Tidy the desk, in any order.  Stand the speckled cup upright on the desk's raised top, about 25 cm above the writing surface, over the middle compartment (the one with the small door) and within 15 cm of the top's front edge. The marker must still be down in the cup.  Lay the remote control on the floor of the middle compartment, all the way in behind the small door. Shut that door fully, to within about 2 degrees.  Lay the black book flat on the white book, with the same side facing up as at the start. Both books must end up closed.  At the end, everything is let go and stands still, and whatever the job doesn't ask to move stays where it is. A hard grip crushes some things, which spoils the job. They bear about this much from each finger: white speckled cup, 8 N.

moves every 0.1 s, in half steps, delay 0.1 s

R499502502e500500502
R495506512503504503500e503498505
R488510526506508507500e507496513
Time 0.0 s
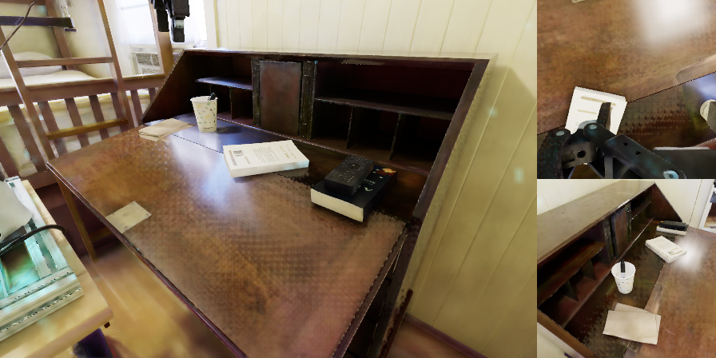C529 R453504395487598516445480581084e357417328

R482518544510512514500e511494520
R478524559513518517500e518492530
R475532572516524523500e523490540
R474538583517530527500e527490547
R476544591518536530500e530490554
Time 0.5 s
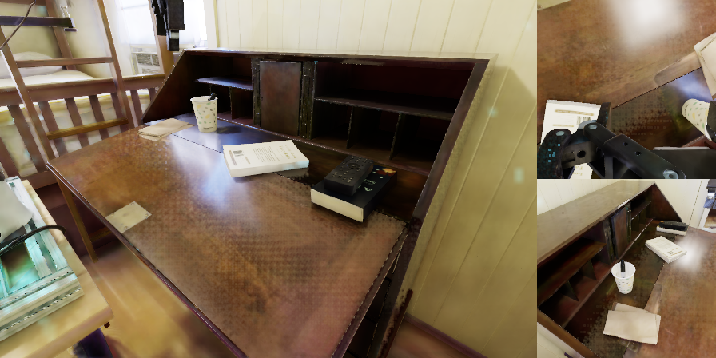C529 R448507404478594525454468583084e360416331

R477548597519542534500e535490557
R478550601520546538500e540492560
R481552602519550541500e545494561
R487552602518556545500e549496562
R491552601516560547500e553498561
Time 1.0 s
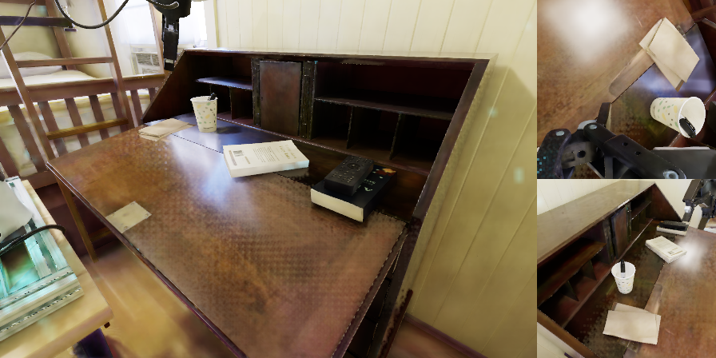C529 R441515423465582545486448584084e366415340

R498554598517562551500e555502560
R503556592515564552500e559504559
R511560584512568555500e562508556
R517562576511568557500e563510552
R522564569509570558500e564512550
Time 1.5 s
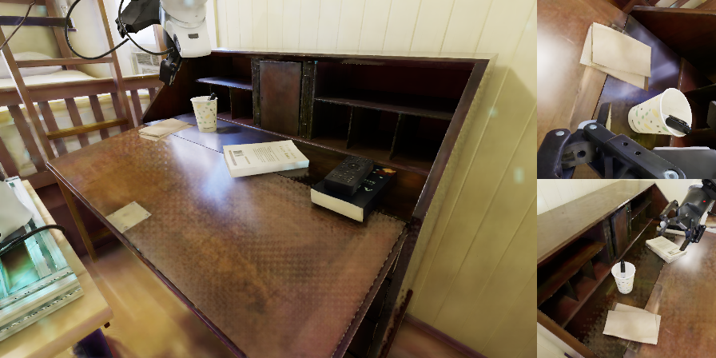C529 R438525442462563568536442573084e376415350

R528566559507570558500e563516546
R529568548505568559500e562518542
R530568538504566557500e561518536
R530568529502564555500e558520533
R530568521501562553500e555520527
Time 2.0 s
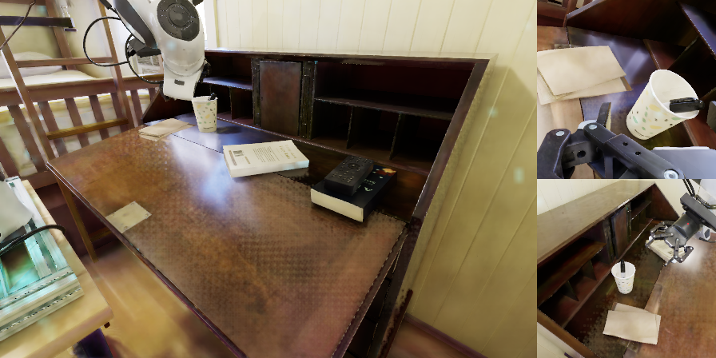C529 R441537452476546585580460544084e387418358

R528566513501558551500e551520522
R524562506500554548500e548520519
R523558500499548544500e543518514
R518552499497542538500e536516511
R516542498498536532500e529514507
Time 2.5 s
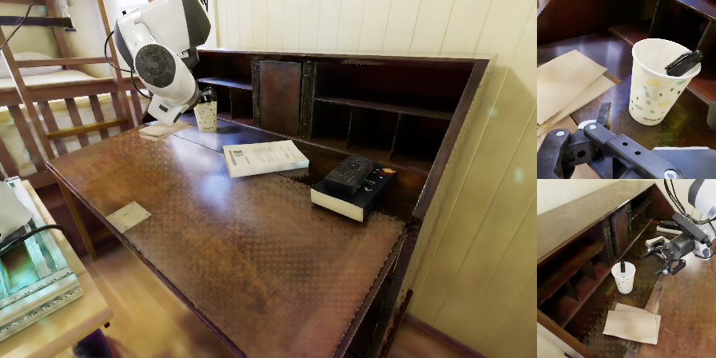C529 R444549455493540591598486514084e396421363

R514532497498528525500e522510505
R512522497499520519500e513506503
R509512496497514513500e506502500
R510506498498510507500
R508502498497508505500
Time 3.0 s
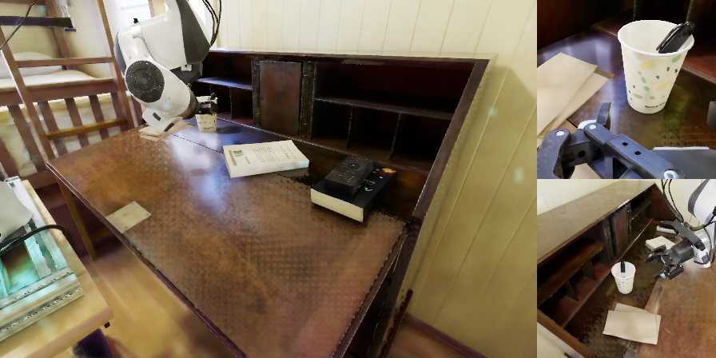C529 R445554454500540592600498501084e400423364

R508500498499506504500
R507500496499506504500
R507500496499506504500
R505500497499506504500
R506500499499504504500
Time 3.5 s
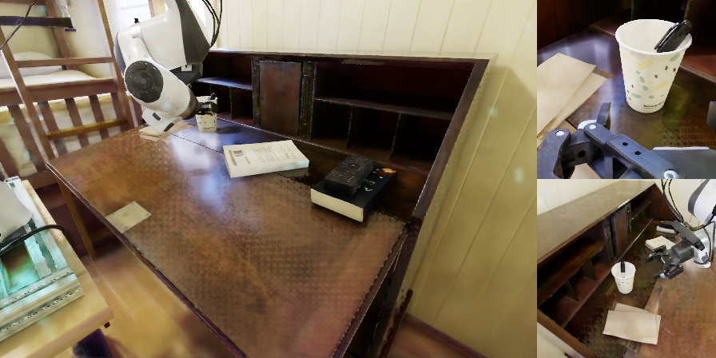C529 R446554454501540592600498500084e400423364

R504500499499504504500
R506500499499504504500
R506500499499504504500
R506500499499504504500
R506500499499504504500
R506500499499504504500
R506500499
R504500499
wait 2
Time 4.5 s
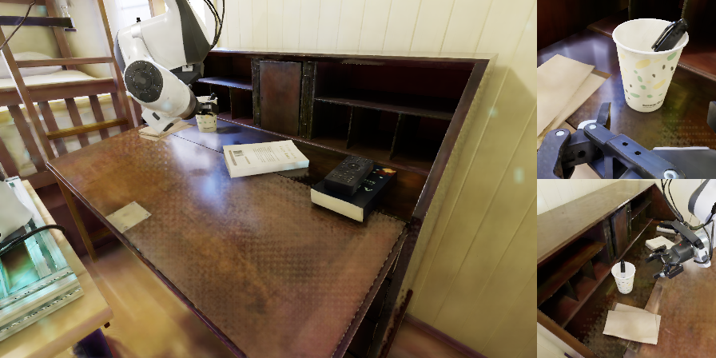C529 R446554454501540592600500499084e400423364

hold
R502504508
R502506514
R503516534
R503526551498500499500
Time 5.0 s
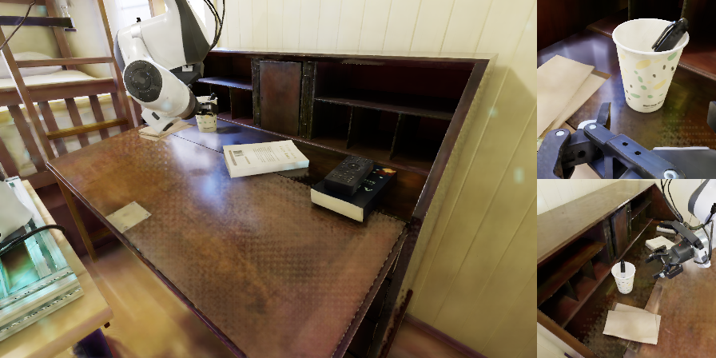C529 R446554455501540592600501498084e401424364

R503538567
R501544578
R502544582499498494500
R504542580499498494500
R504536573499498494500
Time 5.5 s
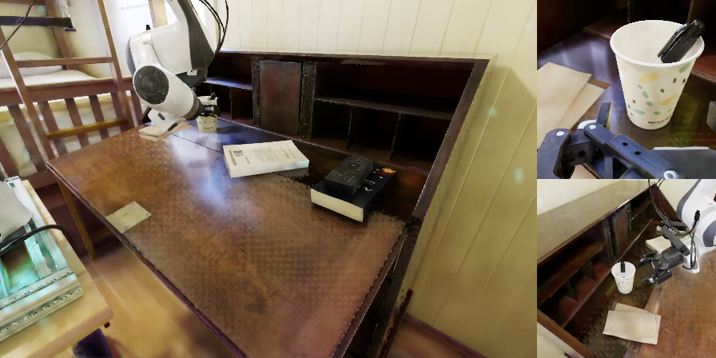C529 R446558465502541591600502497084e406427369

R507528568499498494500
R508522564498498492500
R507520560498498492500
R506518548498498492500
R504516538499498494500
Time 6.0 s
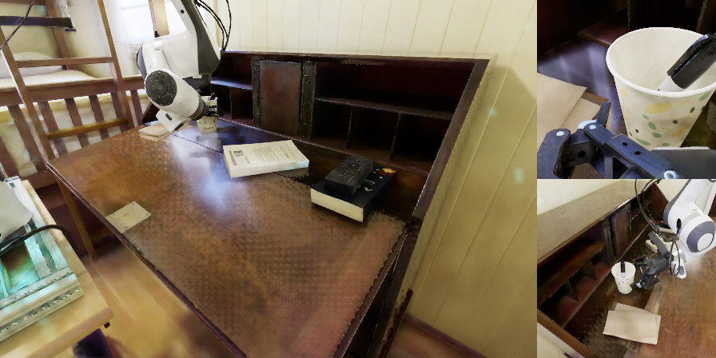C529 R446561476502541591600502496084e410432374

R505514526499498494500
R504514515499498494500
R502512510498498492500
R502510508498498492500
R502504508498498492495
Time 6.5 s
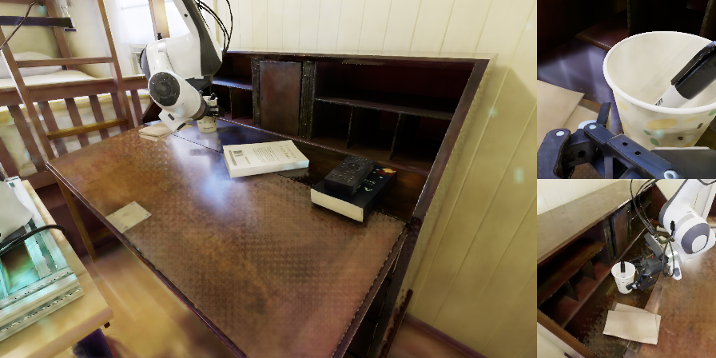C529 R446562480503540591600503496084e411434376

R502500508499496494495
R502488508499496494500
R500478506497496495500
R499466504497496495500
R497454503497496495500
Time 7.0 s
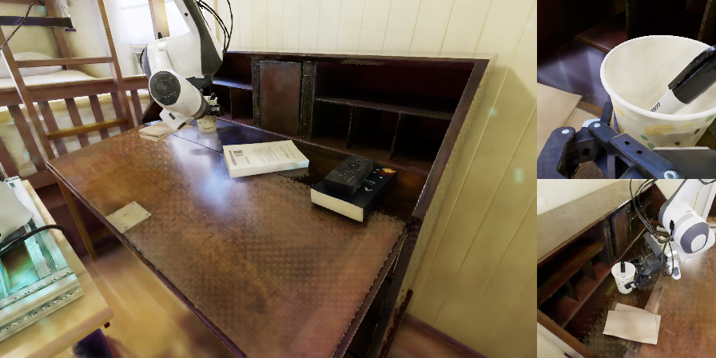C529 R447561480503540592600502496079e411433375

R496432501
R493414498
R490390494
R489372488
R492358484
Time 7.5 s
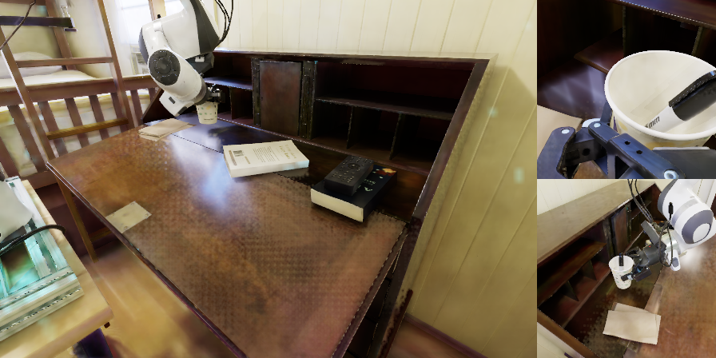C529 R448549483503540591600501496079e403428372

R495350479
R502344475
R507342471
R512342468
R517344469
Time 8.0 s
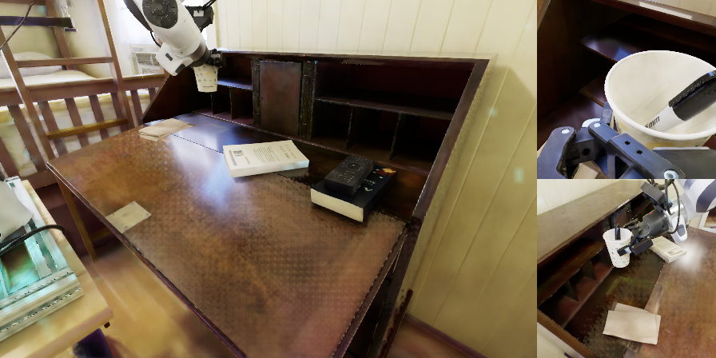C529 R451521482503540591600500497079e386419364

R526352471498502499500
R536358478498506499500
R566376491500518498500
R592392503500528498500
R600420510500530500500
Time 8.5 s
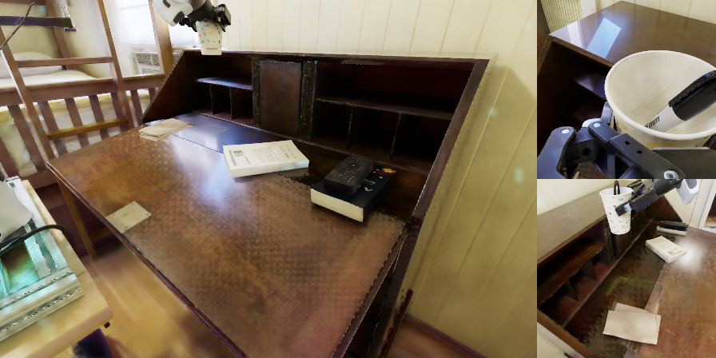C529 R460494479509541591599500490079e373415357

R599442516500528500500
R596458521498526500500
R570478521498516500500
R573488520498510500500
R585494515498506500500
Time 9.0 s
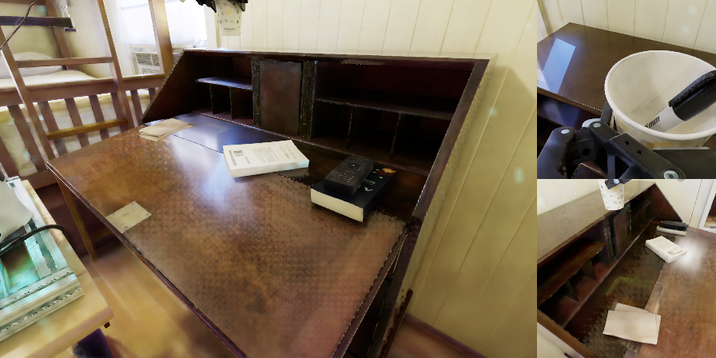C529 R475484479526541587596499472079e376416359

R589494510500506500500
R601496507
R606500504
R600502505
R600504505
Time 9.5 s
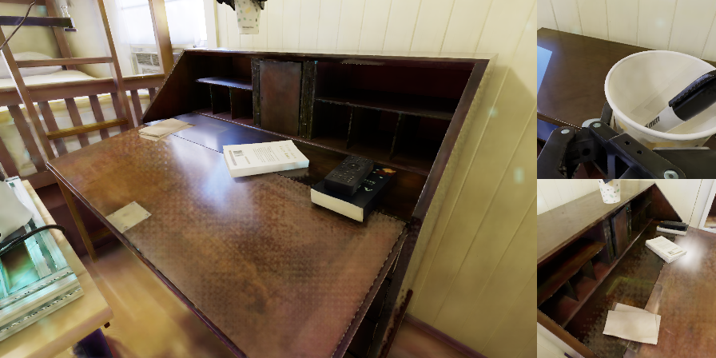C529 R491483479530541586594500467079e385418361

R599504508
R591502510500492500500
R594502511500492500500
R598504510502492500500
R584504512502492500500
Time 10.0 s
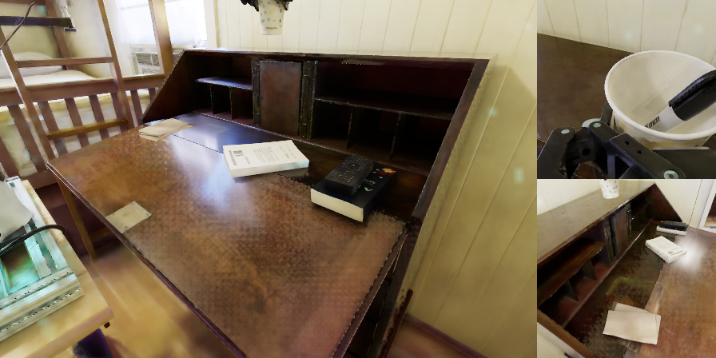C529 R508484477531542585594499466079e396422364

R575514518502492500500
R568520524500492500500
R549528531500492500500
R535534530500492500500
R521538526500492500500
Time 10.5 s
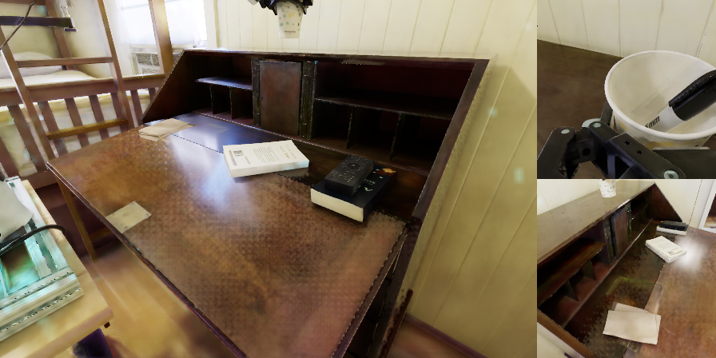C529 R520487478531541585594500466079e405427366

R510538522500492498500
R503536518499492496500
R500530516501492496500
R498522517501492496500
R498520515500492494500
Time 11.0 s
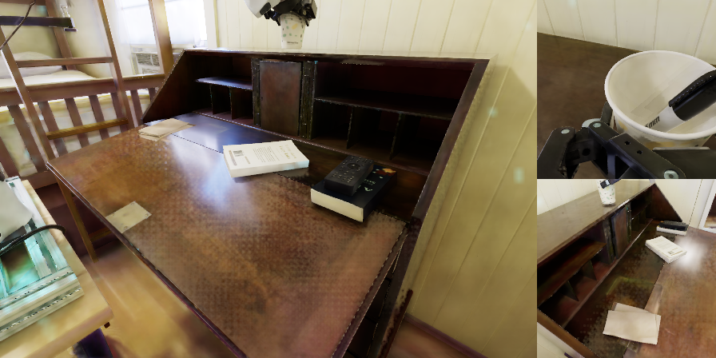C529 R522494479530542585594502466079e409429368

R498518515500492494500
R498518515500494494500
R497518513501494496500
R499518513501494496500
R499518513500494494500
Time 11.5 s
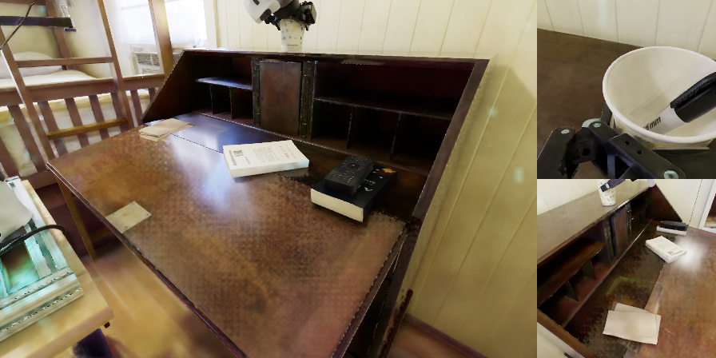C529 R522496479530542586594502466079e410430368

R499514511500494494500
R499510511500494494500
R499506511500494494500
R499504511500494494500
R499504511499494494500
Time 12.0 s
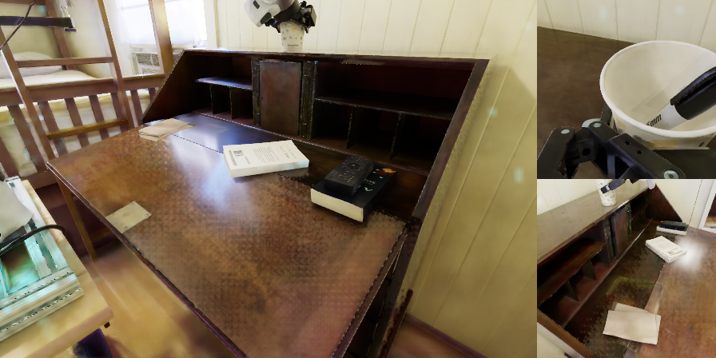C529 R522498479530542586594502466079e411431368

R499504511499494496500
R499504511499494496500
R499504511499494496500
R499504511499494496500
R499504511499494496500
R499504511499494496500
R499504511499494496500
R500504506
R500504502
hold
